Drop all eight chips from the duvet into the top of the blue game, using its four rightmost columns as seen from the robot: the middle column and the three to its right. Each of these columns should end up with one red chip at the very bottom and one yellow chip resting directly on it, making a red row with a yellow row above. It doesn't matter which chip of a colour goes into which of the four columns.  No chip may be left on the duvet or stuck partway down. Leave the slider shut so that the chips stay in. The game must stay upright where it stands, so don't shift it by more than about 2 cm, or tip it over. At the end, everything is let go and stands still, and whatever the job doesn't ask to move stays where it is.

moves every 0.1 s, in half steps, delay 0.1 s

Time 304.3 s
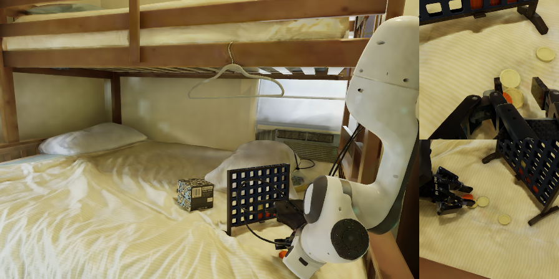C510 R566611432497559581600494507041e603464357

hold
R504498501
R504498501
hold
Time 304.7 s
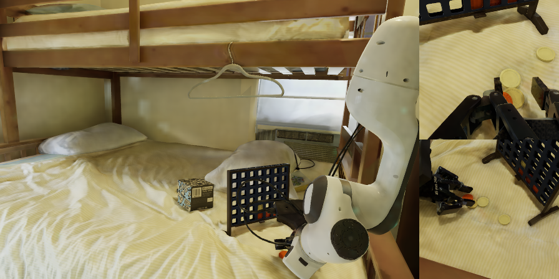C510 R566611432498559581600494507041e603465357

hold
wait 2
R499508513502498501500
R498518523505498503500
R499520525505498503500
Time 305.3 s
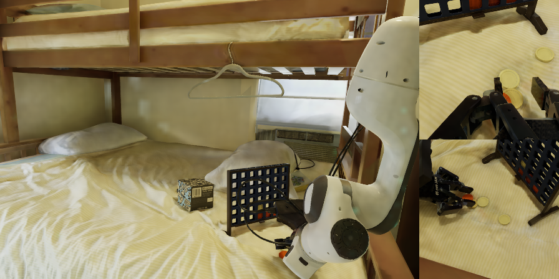C510 R566611432498559581600494507041e603465357

R494528531
R490532532
R488532532
R488532530
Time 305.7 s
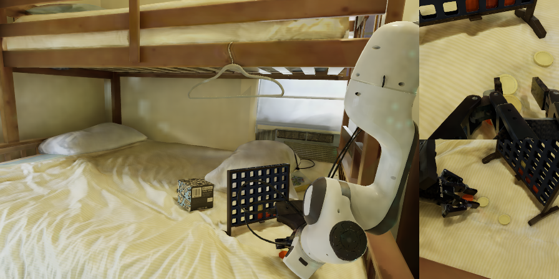C510 R567613435498557582600493507041e602466359

R489532526
R489532522
R489532520
R490530515
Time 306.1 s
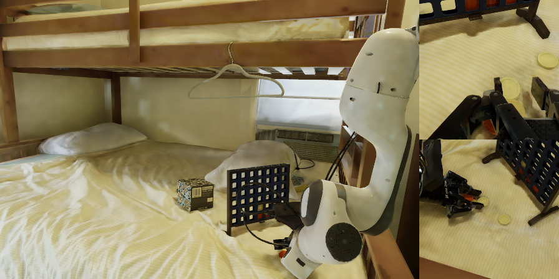C510 R567615438498557582600493507041e601468361

R491528513
R491524511
R491520511
R491516511
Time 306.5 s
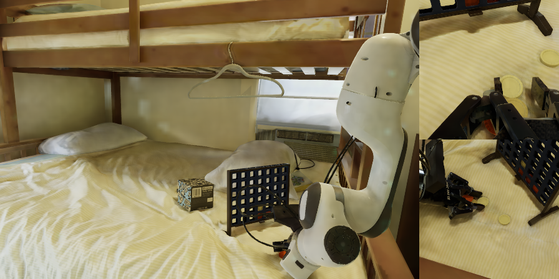C510 R567617438498557582600493507041e600470362

R491514511
R493514510502498506460
R492514508501498504460
R496512507501500504463
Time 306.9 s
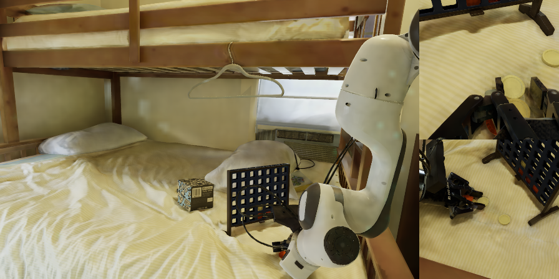C510 R566618438498557582600494507033e600470363

R498510507501500502472
R499508502500500500472
R498508501500500500472
R499508496
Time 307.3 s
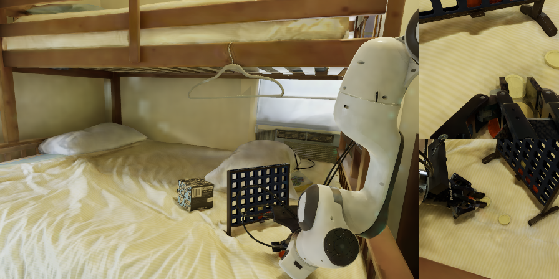C510 R566618440497556582600495507028e599471363

R499506496
R499506496
R499506496
R499506496
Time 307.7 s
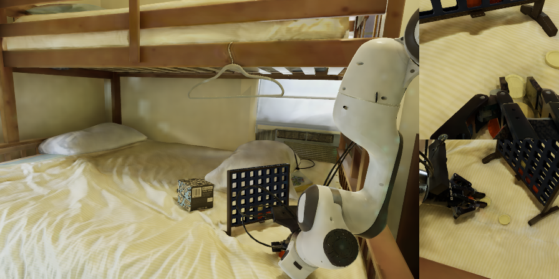C510 R566618440497556583600495507028e599472363

R499504496
R499504496
R499504496
R499504496
R499504496
R501504496
R499504496
R499504496
R501504496
R501504496
R501504496
R499504496
R501504496498500501514
R501504496498500501513
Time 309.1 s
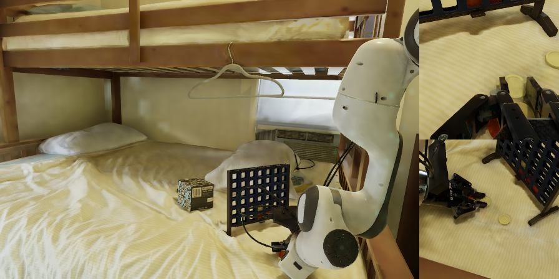C510 R566618440497556583600495507028e598472363

R501504496498500501513
R499502496498500501506
R494500493
R494500493
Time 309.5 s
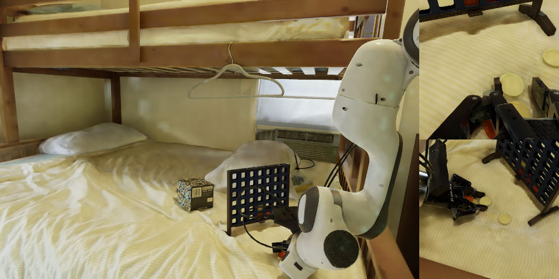C510 R566619440497556583600495506041e598472363

R494500493
R494500493
R495500495
R495500495
R495500495
R494488487
R495476481
R495462468
R498450457
R502448456
R511446464
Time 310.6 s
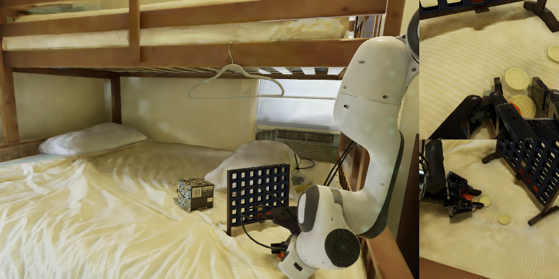C510 R564618436495558581600496508041e599471362

R520446476505504496500
R525448485505504496500
R525448487505504496500
R525452493507504496500
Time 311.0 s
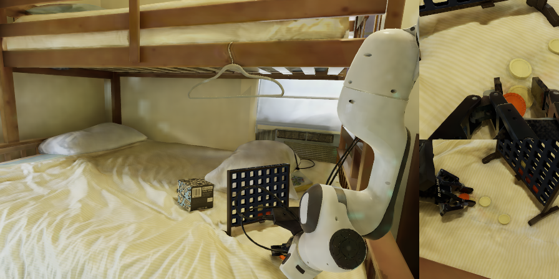C510 R563617432494559581600497509041e599468359

R523454500507504496500
R521456502507504496500
R522458506507504496500
R522458506507504496500
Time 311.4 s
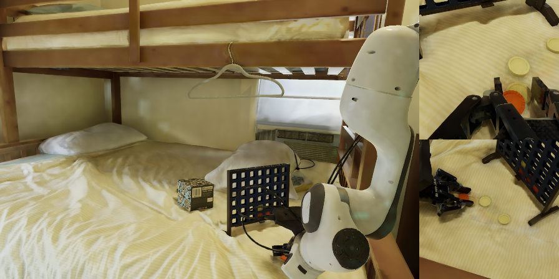C510 R563616430494559581600497509041e600467358

R522460506507504496500
R519462507507504496500
R514468506506504498500
R507480504
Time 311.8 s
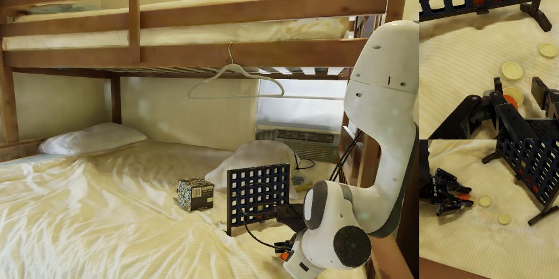C510 R565612431496557582600495508041e602465357

R503492503
hold
R499508502
R499508502
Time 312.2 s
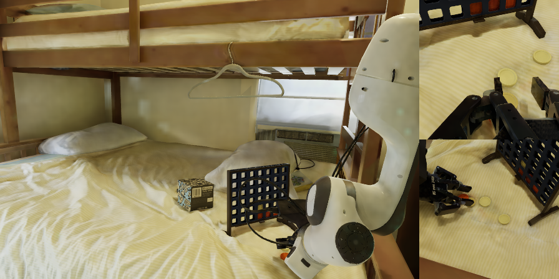C510 R566610431497556583600495507041e603464356

R499508502
R499508502
R499508502
R499508502
R499508502
R499508502
R497506503
R495504504
R495502504
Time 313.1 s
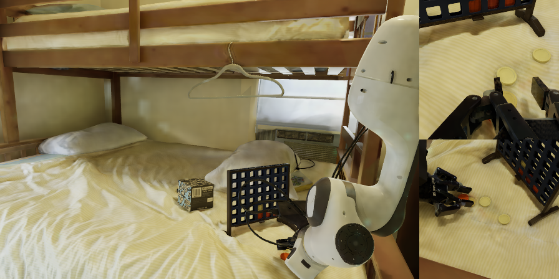C510 R567610431497556583600495507041e603464356

hold
hold
hold
hold
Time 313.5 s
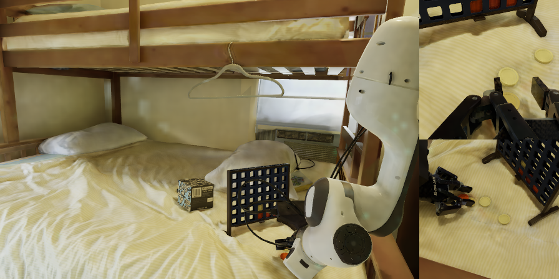C510 R566611431497556583600495507041e602465357

hold
R507484502498500501507
R512468507498500501507
R529456523496500501507
R548448537
R562456545494496500500
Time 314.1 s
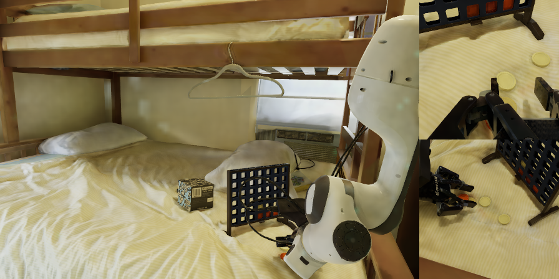C510 R567610433498556583600496506048e603464357

R567468546494496500500
R559480531493494498500
R545494521494494500500
R532504512494494500500
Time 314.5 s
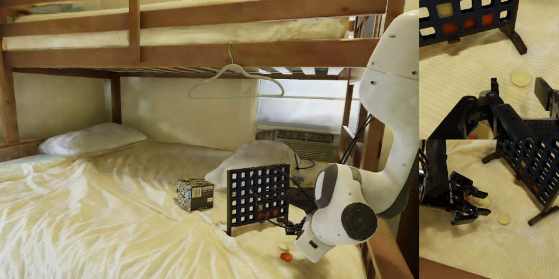C510 R577606442499557582600495505048e609462359

R523508508494494502500
R518510505494496502500
R514512504497496503500
R509516504495496504500
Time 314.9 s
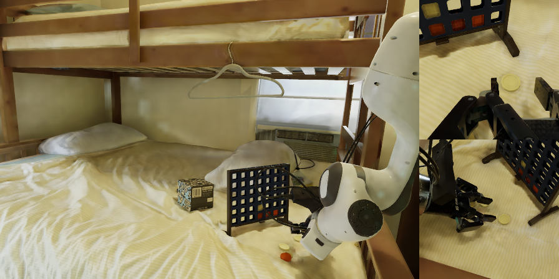C510 R580607444498558581600495506048e611462360

R507520502495496504500
R505524503494498502500
R503524503494498502500
R501522502494496502500
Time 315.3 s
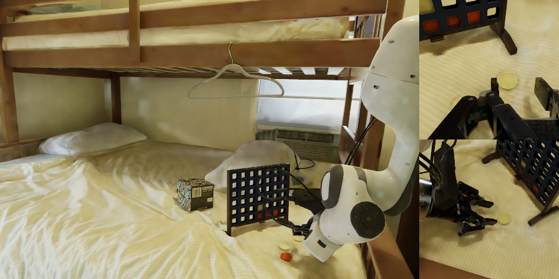C510 R582609445498559581600495506048e611463361

R501516502
R500510500
R500506500
hold
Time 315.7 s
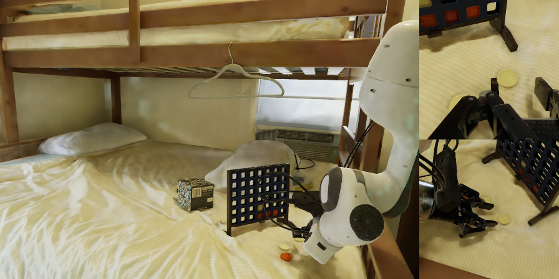C510 R582611445498559581600495506048e610464362

hold
hold
hold
hold
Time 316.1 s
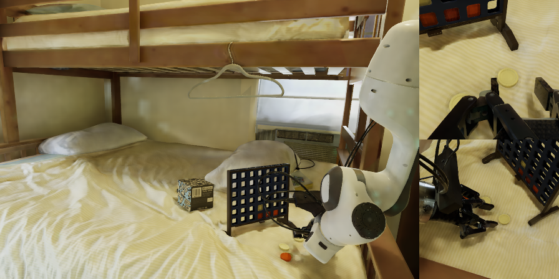C510 R582611445497560580600496507048e610464363

R496500499
R496498499
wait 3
R496510514502514499500
R493518527504526499500
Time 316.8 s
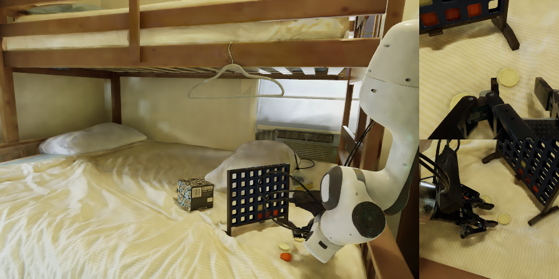C510 R582611445497561579600496507048e610464363

R493522529504528499500
R496526530505518496500
R504528528505510495500
R512526528502506493500
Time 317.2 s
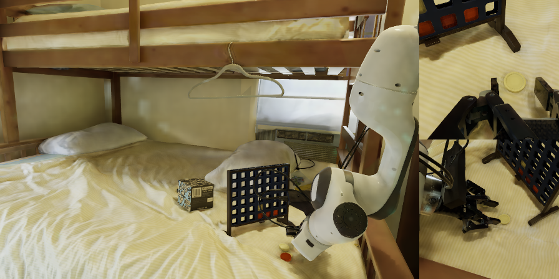C510 R580613448503560580600498497048e606467364

R514522527502506493500
R513518523503504495500
R510518520501504496500
R511518516
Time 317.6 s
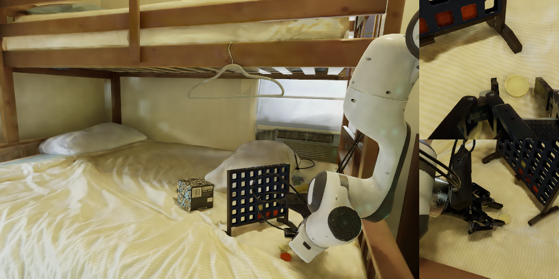C510 R580616451504560580600497497048e604470366

R510516512
R511516509
R510512507
R510508507
